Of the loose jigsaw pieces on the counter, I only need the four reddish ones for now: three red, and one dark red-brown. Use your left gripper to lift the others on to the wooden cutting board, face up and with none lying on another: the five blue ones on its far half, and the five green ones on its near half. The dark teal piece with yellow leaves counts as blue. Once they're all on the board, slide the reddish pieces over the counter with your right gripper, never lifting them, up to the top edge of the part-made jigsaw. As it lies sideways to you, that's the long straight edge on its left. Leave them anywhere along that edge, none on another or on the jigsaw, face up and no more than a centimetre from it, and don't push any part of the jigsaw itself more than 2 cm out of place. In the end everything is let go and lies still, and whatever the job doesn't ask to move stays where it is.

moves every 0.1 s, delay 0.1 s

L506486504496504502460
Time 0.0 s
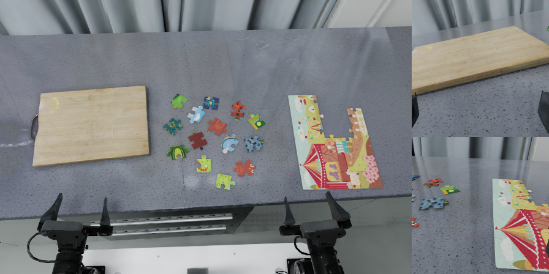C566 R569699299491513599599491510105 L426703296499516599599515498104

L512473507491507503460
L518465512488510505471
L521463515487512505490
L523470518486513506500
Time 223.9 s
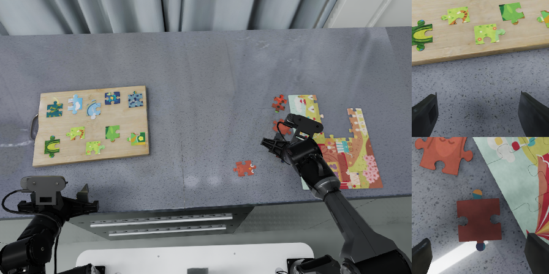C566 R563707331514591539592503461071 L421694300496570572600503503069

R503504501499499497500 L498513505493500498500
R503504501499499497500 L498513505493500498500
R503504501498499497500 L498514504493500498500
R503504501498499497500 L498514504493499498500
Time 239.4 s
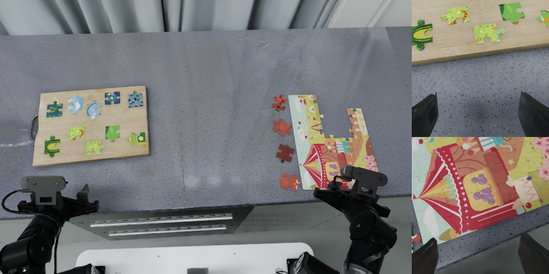C566 R592698303516579560596501474061 L421694300496570572600503503069

R500499502 L498513505493500498500
R500499502 L498514504493499498500
R500499501 L498514504493499498500
R500498501 L498514504493499498500
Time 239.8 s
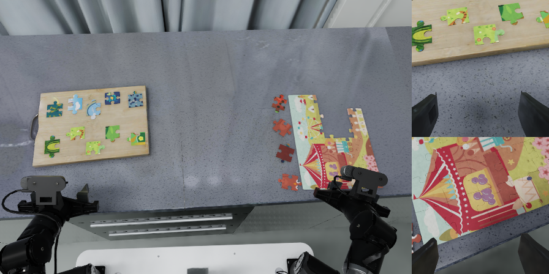C566 R592698303516578560596501473061 L421694300496569572600503502069

R500499501 L497514504493499498500
R500499501 L497514504493499498500
L497514504493500499500
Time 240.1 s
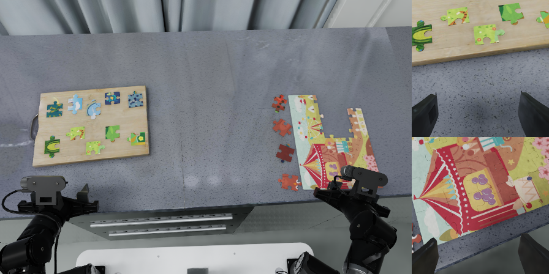C566 R592698303515578560596501473061 L421694300496569572600503502069

done
